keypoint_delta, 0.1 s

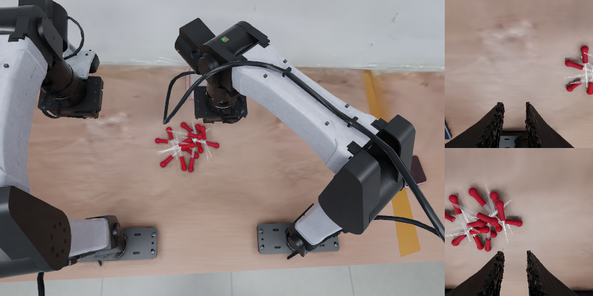R 40 569 268, 1 100 6, 100 -1 7, 24. L -228 544 257, 2 100 5, 100 -2 3, 23. Camera 717, 8 94 32, 100 -9 0

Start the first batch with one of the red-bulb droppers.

R482504500504500493495501490 L502507500502500489493499489
